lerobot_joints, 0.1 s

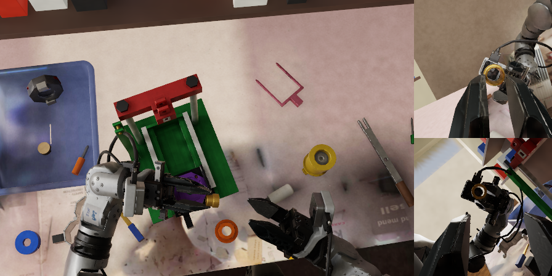R joints 1 -69 44 -36 94 -26 43, 186 -61 158, 46 81 36, 71 -10 -69, 47. L joints -33 35 -14 -2 -51 -10 -80, 211 17 192, -31 -90 31, -91 17 -39, 17. Camera 107 22 899, 27 -3 -96, -9 -100 0
{"right_j1.pos": 1.2, "right_j2.pos": -68.8, "right_j3.pos": 43.9, "right_j4.pos": -35.6, "right_j5.pos": 94.4, "right_j6.pos": -25.7, "right_j7.pos": 43.2, "right_grip.pos": 59, "left_j1.pos": -33.5, "left_j2.pos": 34.8, "left_j3.pos": -13.7, "left_j4.pos": -2.3, "left_j5.pos": -50.6, "left_j6.pos": -10.0, "left_j7.pos": -80.0, "left_grip.pos": 21}

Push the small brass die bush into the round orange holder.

{"right_j1.pos": 1.7, "right_j2.pos": -62.4, "right_j3.pos": 46.0, "right_j4.pos": -38.2, "right_j5.pos": 96.5, "right_j6.pos": -23.0, "right_j7.pos": 41.8, "right_grip.pos": 59, "left_j1.pos": -33.3, "left_j2.pos": 34.4, "left_j3.pos": -14.0, "left_j4.pos": -1.8, "left_j5.pos": -50.6, "left_j6.pos": -10.6, "left_j7.pos": -80.7, "left_grip.pos": 0}
